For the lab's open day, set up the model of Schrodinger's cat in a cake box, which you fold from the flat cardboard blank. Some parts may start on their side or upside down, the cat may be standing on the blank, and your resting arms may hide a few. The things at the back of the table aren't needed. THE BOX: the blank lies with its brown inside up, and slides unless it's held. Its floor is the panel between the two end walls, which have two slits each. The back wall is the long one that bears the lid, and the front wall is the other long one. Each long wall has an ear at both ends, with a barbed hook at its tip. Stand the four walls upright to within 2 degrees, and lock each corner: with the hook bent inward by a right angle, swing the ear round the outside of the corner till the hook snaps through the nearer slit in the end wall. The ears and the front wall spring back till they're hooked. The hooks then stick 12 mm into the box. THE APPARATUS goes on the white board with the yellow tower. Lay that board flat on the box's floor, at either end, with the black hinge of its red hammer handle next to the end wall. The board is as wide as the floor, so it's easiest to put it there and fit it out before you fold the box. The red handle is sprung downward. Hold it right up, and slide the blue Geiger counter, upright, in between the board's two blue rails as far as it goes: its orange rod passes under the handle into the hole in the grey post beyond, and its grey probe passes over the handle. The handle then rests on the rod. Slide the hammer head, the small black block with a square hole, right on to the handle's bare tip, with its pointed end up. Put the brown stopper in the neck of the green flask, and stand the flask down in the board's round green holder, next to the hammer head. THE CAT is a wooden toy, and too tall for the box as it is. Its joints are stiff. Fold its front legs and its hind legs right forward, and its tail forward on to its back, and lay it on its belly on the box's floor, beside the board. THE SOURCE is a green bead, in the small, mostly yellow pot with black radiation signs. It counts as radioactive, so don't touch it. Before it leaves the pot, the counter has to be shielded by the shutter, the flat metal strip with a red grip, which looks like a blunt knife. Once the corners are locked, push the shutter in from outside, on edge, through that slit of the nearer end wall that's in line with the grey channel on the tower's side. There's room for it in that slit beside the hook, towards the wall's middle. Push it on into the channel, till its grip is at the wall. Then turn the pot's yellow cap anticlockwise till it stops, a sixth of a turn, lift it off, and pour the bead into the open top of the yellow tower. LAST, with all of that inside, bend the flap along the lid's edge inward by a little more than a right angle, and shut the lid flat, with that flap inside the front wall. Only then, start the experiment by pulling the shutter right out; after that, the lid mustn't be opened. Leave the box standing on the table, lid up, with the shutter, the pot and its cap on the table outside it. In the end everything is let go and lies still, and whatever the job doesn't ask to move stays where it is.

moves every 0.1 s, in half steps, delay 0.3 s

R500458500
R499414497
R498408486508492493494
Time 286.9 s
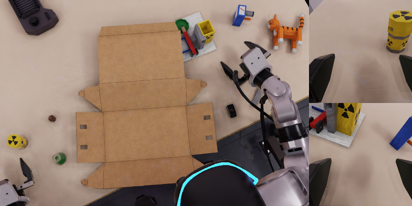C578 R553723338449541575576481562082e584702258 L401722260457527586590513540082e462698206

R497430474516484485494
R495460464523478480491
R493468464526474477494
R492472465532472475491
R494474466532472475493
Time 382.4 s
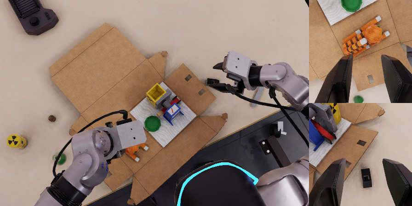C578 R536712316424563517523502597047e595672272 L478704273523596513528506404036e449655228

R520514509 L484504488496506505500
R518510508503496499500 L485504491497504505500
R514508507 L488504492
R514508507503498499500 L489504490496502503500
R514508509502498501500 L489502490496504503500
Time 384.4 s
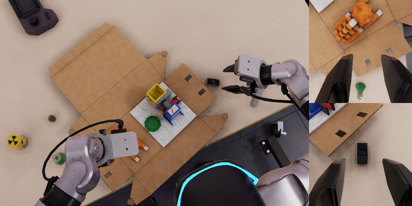C578 R544720317424564509513501599047e594677271 L472704268517598508517505401036e449654223

R484536501
R487534499
R489528499500500496500
R489524499
R489520499
R492520498
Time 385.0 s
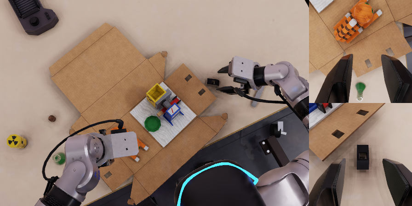C578 R541725317423564509512501599047e592681272 L472704268517598508517505401036e449654223

R490520498
R490520498
R490516498
R495510497
R497506496
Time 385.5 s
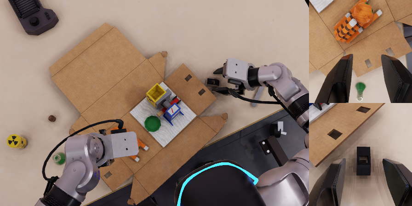C578 R539728318424564509512500599047e591683273 L472704268517598508517505401036e449654223

R499506497498500499460
R499504497498500499460
R499504497498498499467
R497504496498498499484
R499504497498500499484
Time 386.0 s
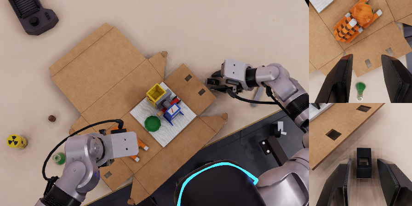C578 R538729318424565509512500599025e590684274 L472704268517598508517505401036e449654223

R500504496498500499484
R500502496
R500502496
R502504496
hold
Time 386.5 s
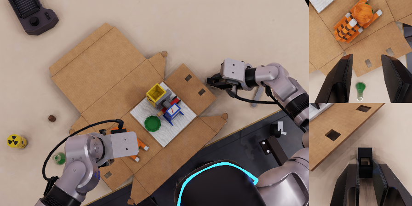C578 R538729318424565509512500599017e590684274 L472704268517598508517505401036e449654223

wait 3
R505470498
R510438498
R505412489500502504490
R492398483505502509490
R482406454503504512490
R470410433501504516490
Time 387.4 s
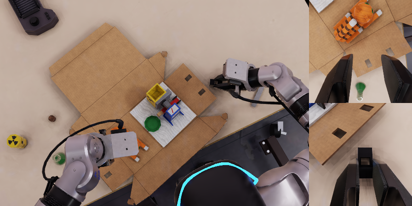C578 R540725316426567507512503599017e592679272 L472704268517598508517505401036e449654223

R458420425503504517490
R446422437507502519490
R446426450509500518490e514490469
R444440454508500515490e510508478
R447458449505502509490
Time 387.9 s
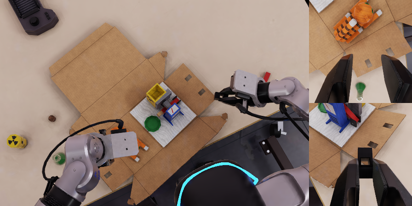C578 R539713302425565508517508598017e599665265 L472704268517598508517505401036e449654223

R452474442
R448490445498500504490
R442504449497498501490
R443512451496498498490
R446532459493500497490
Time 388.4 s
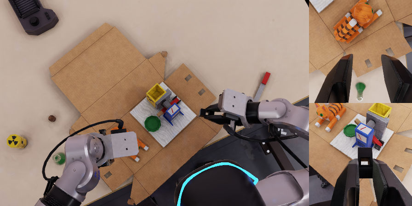C578 R528704290421560510517507598017e600664263 L472704268517598508517505401036e449654223

R449558458488498492490
R458576458488494483490
R466576478499492479490
R464570496503492484490
R464560507505494489490
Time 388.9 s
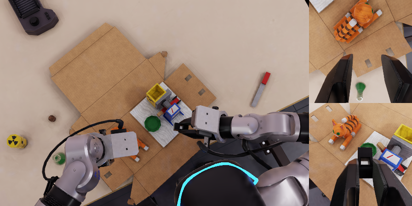C578 R512706281419558507512506599017e593672274 L472704268517598508517505401036e449654223

R476542509506496492490
R485536508506498496490
R488530507
R489526506
R487518505
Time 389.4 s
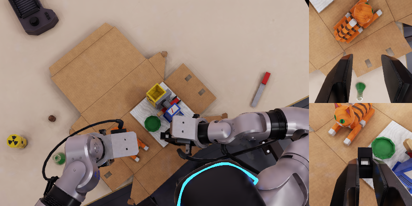C578 R505719279424565502507505600017e582685280 L472704268517598508517505401036e449654223

R488514503
R490504502
R493504501
R493506501
R492510503
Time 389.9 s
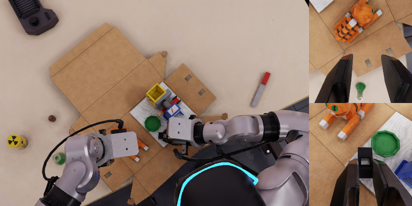C578 R504725279425566503507503600017e581689279 L472704268517598508517505401036e449654223

R491508500
R491500500
R493496501
R494496499501498503514
R494496499502498501514
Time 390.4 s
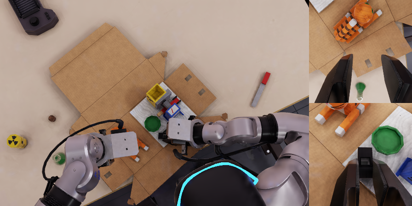C578 R504728279425566503507503600017e581690278 L472704268517598508517505401036e449654223

R496496500502500501511
R494494499
R496494500
R494494499
R496496500
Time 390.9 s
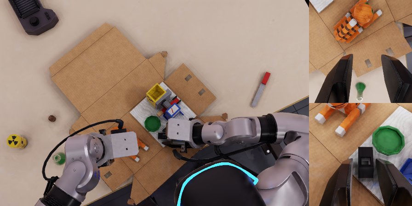C578 R504728279425566503506503600029e581690278 L472704268517598508517505401036e449654223

hold
hold
hold
hold
R513472500
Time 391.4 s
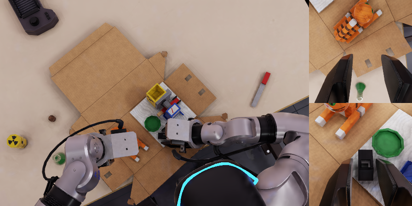C578 R503728279425566503506502600029e581690278 L472704268517598508517505401036e449654223

R529446498
R525454498
R529452500
R536446504
R537444506
R529450522497492505492 L525510507498504504500
R525454545497488507492 L550520517497510507500
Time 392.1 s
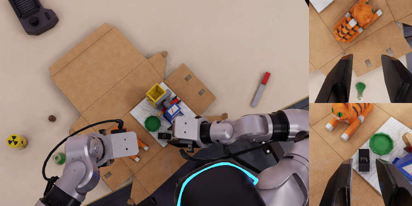C578 R508718279424565504506502600029e585684278 L472704268517598508517505401036e449654224

R524460562503488508495 L557522520498512510500
R517464572504486511487 L551520519497508512500
R518472579504484511488 L548520520499508513500
R522474590505484509494 L552522522499508513500
R525474593505484509495 L552522522499508511500
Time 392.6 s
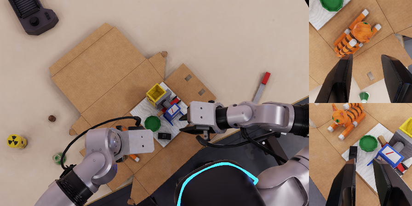C578 R514708285422562496498504600019e591672277 L481707270514599503509502400036e451655233

R523476588502482510495 L551520524499508511500
R524482582501484507500 L544518523499506511500
R520490560501490503500 L527512517500504509500
R521494550502494501496 L521510516501502507500
R519492544501494503500 L521508516501504507500
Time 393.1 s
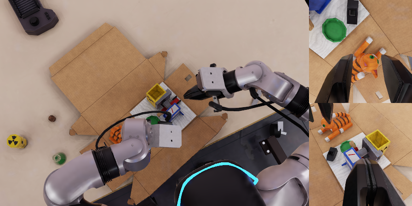C578 R516701302418554484482503598002e589673279 L494712274508600500499500400036e459658249

R516488545501494503500 L524506515504504506500
R514492540501496503500 L517504515504502506500
R513494533502496501500 L514504513504502506500
R512494526 L512502512502504505500
R511494523502498501500 L510502511
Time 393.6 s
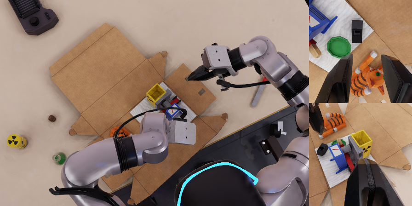C578 R519699311417551477475502597000e583675284 L501715276504600498496498400036e466660256

R511494523 L510502511
R510494522501498503500 L511502510503504504500
R510494522 L509502509503504504500
R508496515 L505500509
R507498510 L501498507
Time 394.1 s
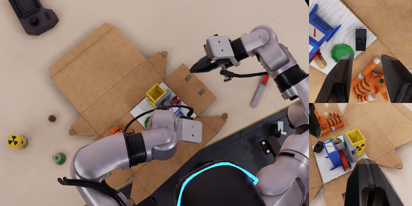C578 R520698316417550474471501596000e579675286 L504716278501600497494497400036e469661259

R506498505 L499496506
R505498504 L500496504
R505496504 L500496504
R505496504 L499496506
R505498504 L500498504
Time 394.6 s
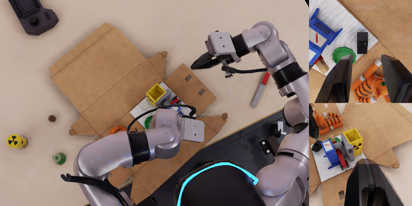C578 R521697317417549474470501596000e578675287 L505717278501600497494497400036e471661260

R504498506
R503498504
R501498503
hold
hold
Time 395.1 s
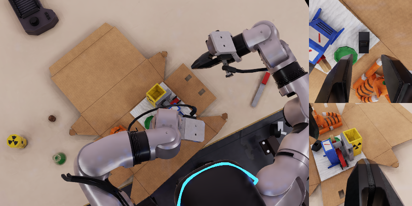C578 R521697318417550474471501596000e578675287 L505717279500600498493498400036e471661260

L499518502
L499534502
L499538502500498500500
L498532504
L499528502
L499526502
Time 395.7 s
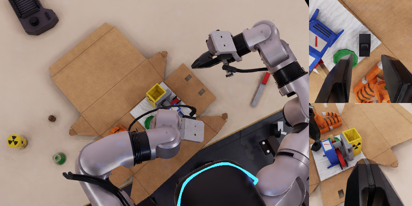C578 R521697318417550474471501596000e578675287 L505720279500600498493498400036e471663260

L500522500
L500518500
L501518498
L501520498
L501516498
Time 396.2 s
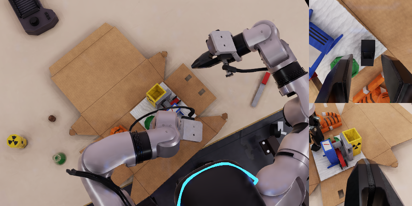C578 R521697318417550474471501596000e578675287 L505725280500600499494499400036e472667260

L501510498
L501504498
L501504498501500498464
L501504498501500498464
L499502497498500499479
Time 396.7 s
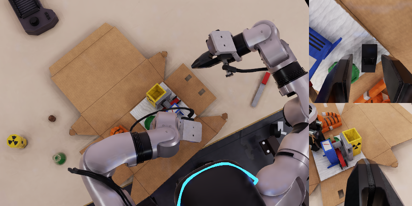C578 R521697318417550474471501596000e578675287 L505728280500600499494499400036e472668260

L499502497500500500484
L499502497500498500484
L499502497500498500484
hold
hold
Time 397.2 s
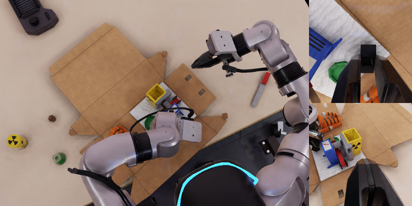C578 R521697318417550474471501596000e578675287 L505728280500600499494499400017e472669260

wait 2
R482512483 L501474498
R461526464500498500500 L500450500
R459526461 L502444501
R451526457 L501454503502494490490
R443532451 L496462503505486480490
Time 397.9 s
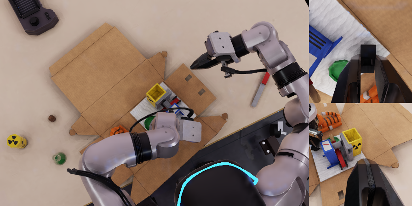C578 R519699317417550475471500596000e578675287 L504726280500600500495500400017e471668260

R449528454 L497468505507486479490
R469514472 L501470507509484476490
R486506487 L499470511514480471490
R493504492 L497468512515476467490
R494502493 L499468513516476466490
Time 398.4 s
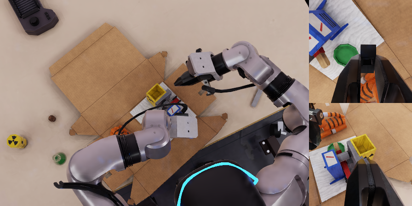C578 R510705309418551475470500595000e578679285 L503718280509600502503501400017e466665256

R494502493 L498468514517476464490
R494502493 L497468516519476465490
R495500496 L497468516519476465490
L498468519519476465490
L496470518519476465490
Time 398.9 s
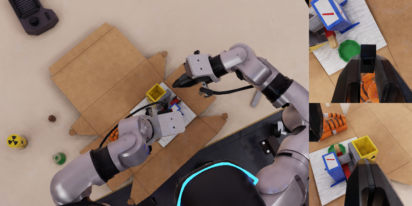C578 R510705308418551474470500595000e578680285 L500714281531594514526506404017e457670247

L495470520521476465490
L493472519521476465490
L493474519521476465490
L493476519521474465490
L492476518521474465490
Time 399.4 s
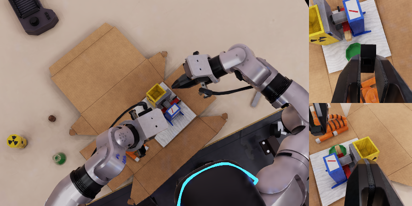C578 R509705307418550473470501595000e578680285 L498712284549581532547506412017e453678235

L493480519520476467490
L493486519520476467490
L501494521515484478490
L509496519510494489490
L510500516506500496490
